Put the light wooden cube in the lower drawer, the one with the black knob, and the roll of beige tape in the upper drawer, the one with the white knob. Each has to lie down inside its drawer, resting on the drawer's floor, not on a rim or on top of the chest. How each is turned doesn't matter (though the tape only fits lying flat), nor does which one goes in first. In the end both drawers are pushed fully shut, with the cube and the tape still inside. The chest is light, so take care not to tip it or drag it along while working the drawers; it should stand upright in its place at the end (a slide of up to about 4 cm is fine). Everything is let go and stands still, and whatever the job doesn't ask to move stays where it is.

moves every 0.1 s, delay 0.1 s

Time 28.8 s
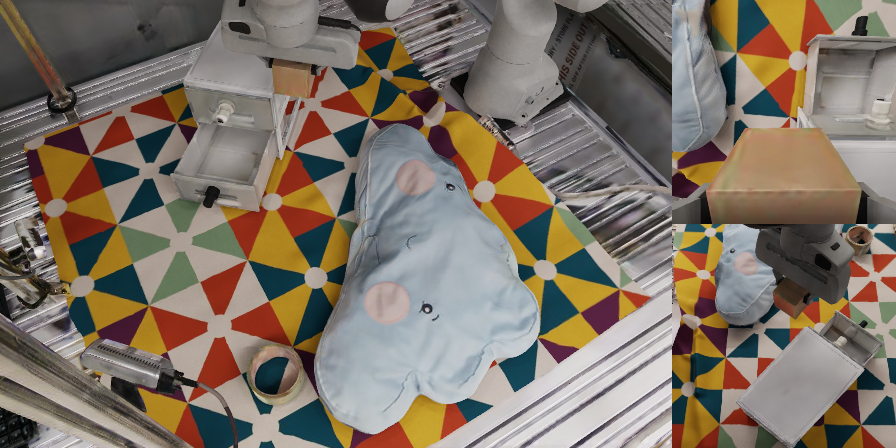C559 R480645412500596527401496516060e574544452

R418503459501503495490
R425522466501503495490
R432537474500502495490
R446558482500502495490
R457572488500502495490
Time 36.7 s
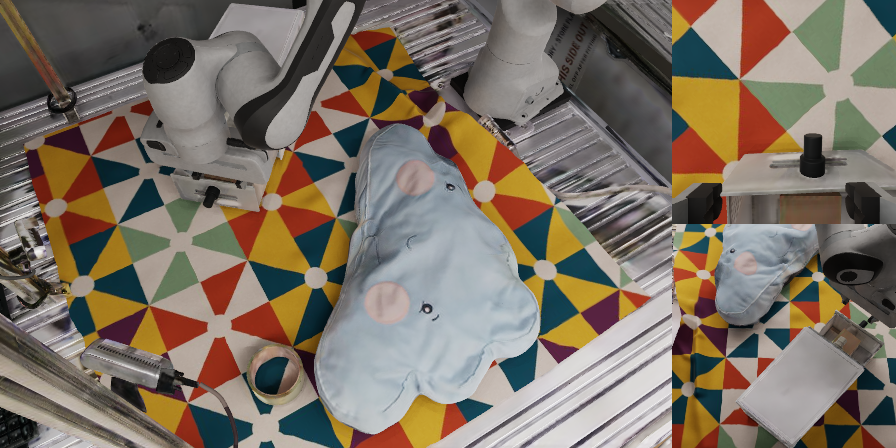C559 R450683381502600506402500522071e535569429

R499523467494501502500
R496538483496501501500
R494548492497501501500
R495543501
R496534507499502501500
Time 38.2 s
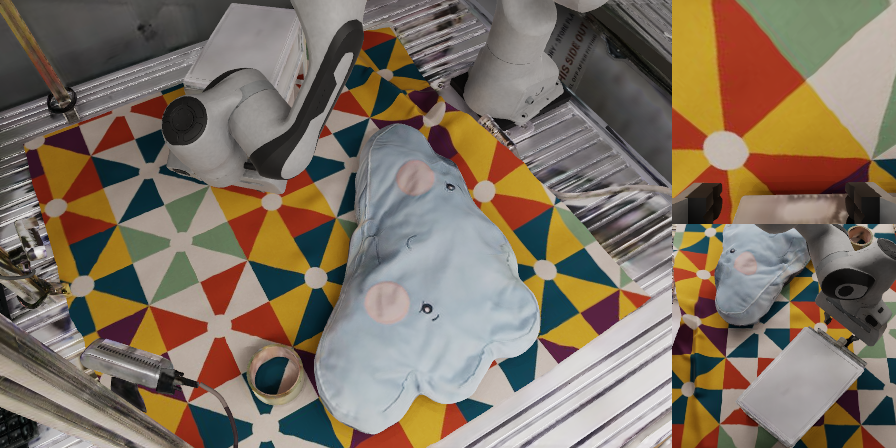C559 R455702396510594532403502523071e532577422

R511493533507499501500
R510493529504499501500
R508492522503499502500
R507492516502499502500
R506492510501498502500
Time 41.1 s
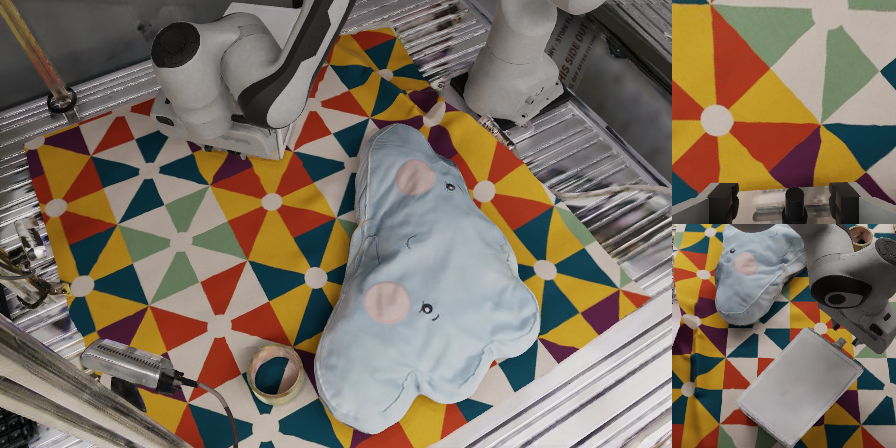C559 R448684402503599514403499524052e535566434

R504472520487498502500
R512486525491498501500
R515493521494497500500
R515495515495497500500
R511494504495497500500
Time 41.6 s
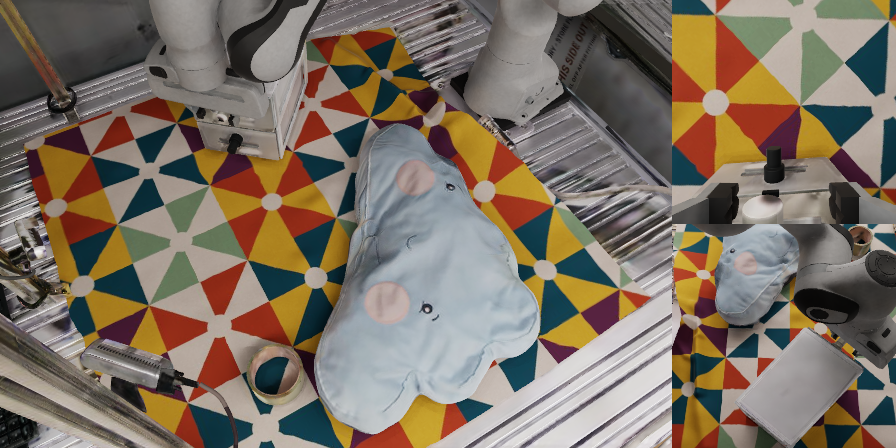C559 R446677413501600505403499525052e539560442

R508492497495498501500
R506491492495498501500
R504492491495498501500
R504492491495498500500
R504492491496498500500
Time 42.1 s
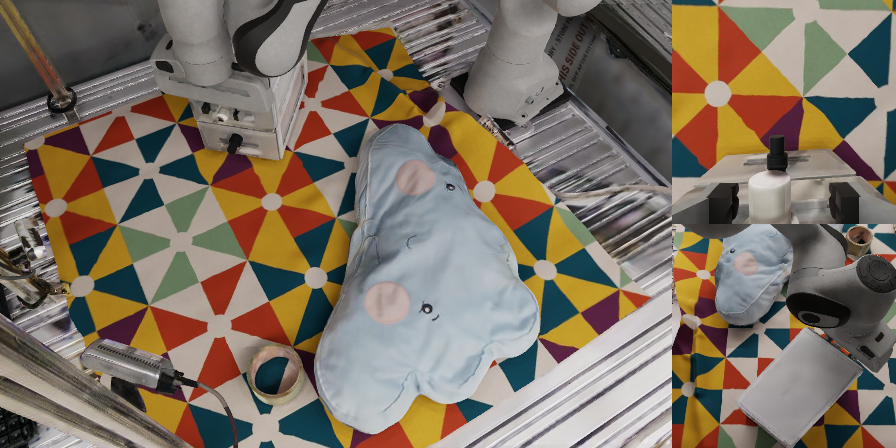C559 R448677415500600504403499524052e541559444

R504493493497498500500
R503495495
R502497497
R501500498
hold
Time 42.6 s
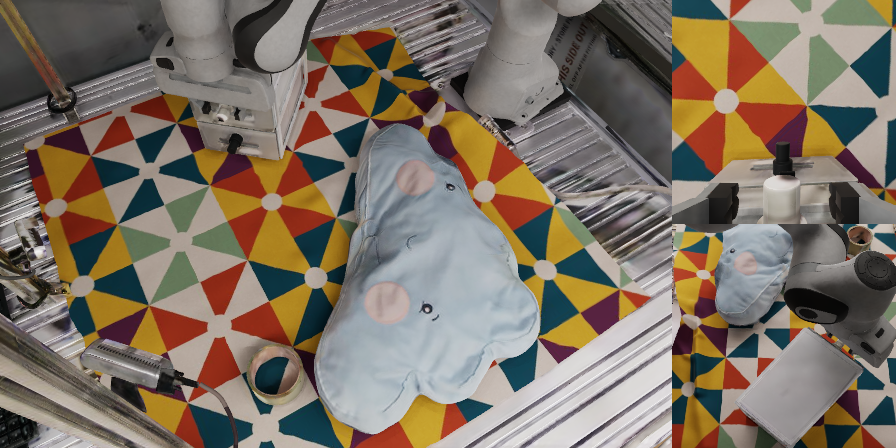C559 R449675414500600500403500523052e542558444

R499502501
R499501501
R498501501
R498501501
R498501501
R498501501
hold
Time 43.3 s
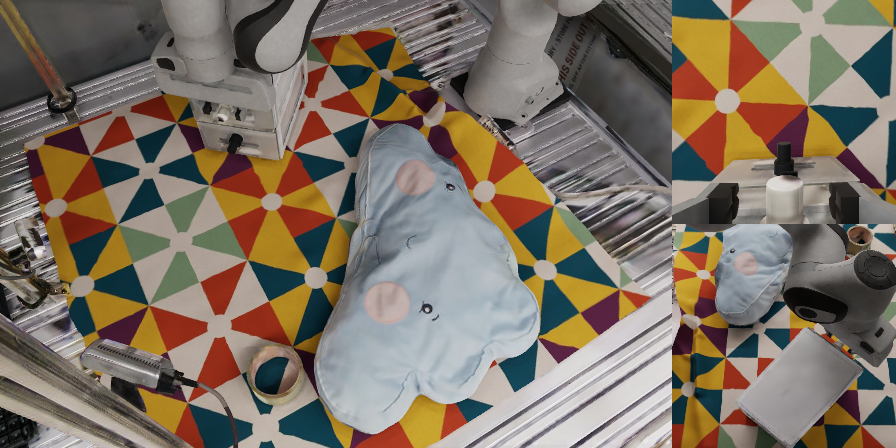C559 R449675414500600500403500523052e542557444

hold
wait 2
R499501499500500500495
R499501499500500500495
R499501499500500500494
R499501500500500500494
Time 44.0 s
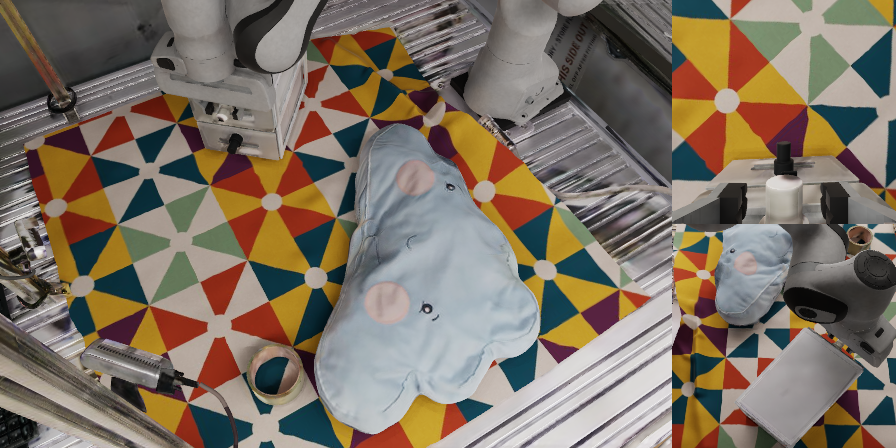C559 R449675414500600500403500523043e542557444

R499501500500500500494
R499501500500500500494
R499501500500500500494
R499501500500500500495
R499501500500500500494
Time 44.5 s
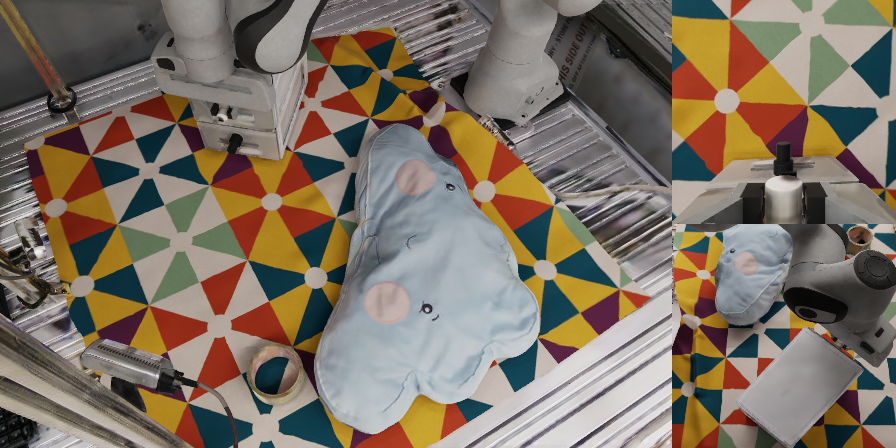C559 R449675414500600500403500523024e542557444

R499501500500500500494
R499500500500500500494
R499500500500500500495
R499500500500500500495
R497500490500499500507
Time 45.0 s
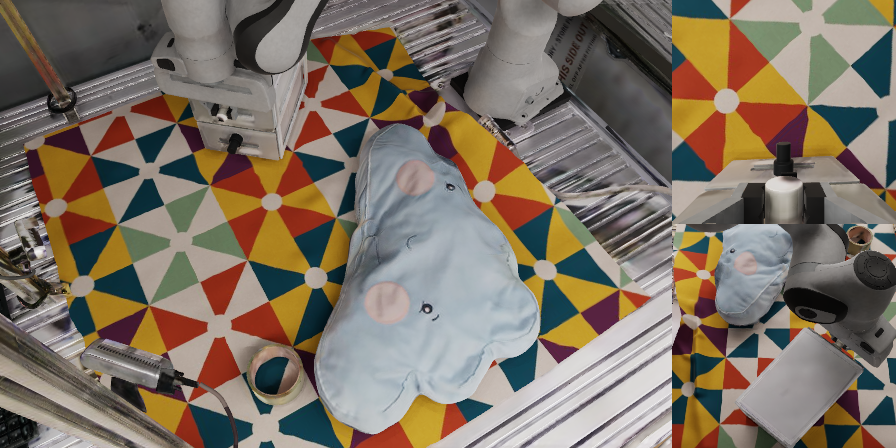C559 R449675414500600500403500523021e542558443

R495501481
R493500470
R490500462
R489500457
R489500456
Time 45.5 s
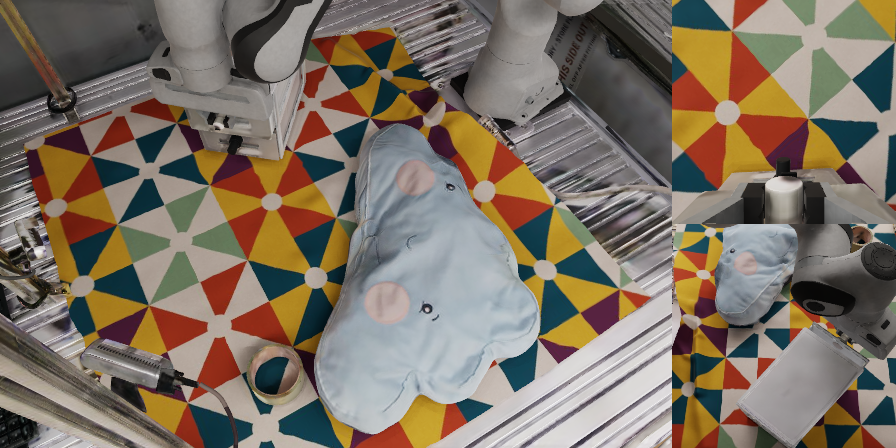C559 R448675407500600500402500521021e541559441

R489500456
R489500457
R489500458
R489500459
R490499465
